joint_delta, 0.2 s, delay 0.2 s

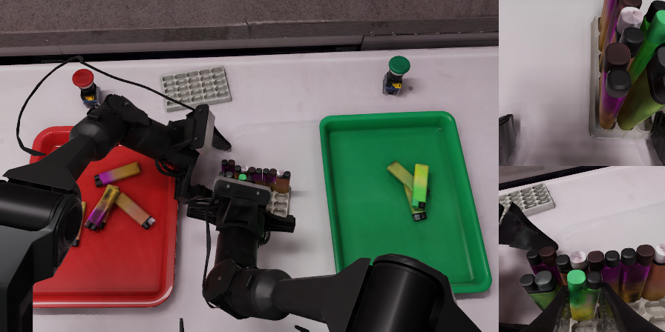R joints 63 120 -60 91 -56 -31, 345 -12 68, 87 -10 -48, -18 -97 -13, 22. L joints -15 135 -92 -57 62 115, 397 27 21, -12 -71 -70, -99 13 4, 99. Camera -2 0 871, 43 -2 -90, -6 -100 0

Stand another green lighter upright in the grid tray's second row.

R500501498502499495491 L499504494514503495501
